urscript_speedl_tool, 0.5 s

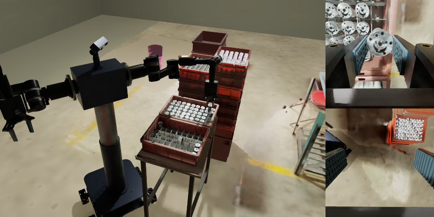R -685 801 923, 17 95 -27, -36 -19 -91, 84. L 367 1052 1586, 5 100 -2, 93 -5 -36, 33. Base. Head 45 42. Camera 1279, 0 56 83, 100 0 0

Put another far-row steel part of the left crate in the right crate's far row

speedl(in_tool([0.000, 0.000, 0.000, 0.00, 0.00, 0.00]), a=5) # right
rq_move(0) # right
speedl(in_tool([-0.285, 0.001, -0.004, -0.08, 0.01, -0.02]), a=5) # left
rq_move(255) # left
set_base([0.000, 0.000, 0.000])
set_head([0.00, 0.00])
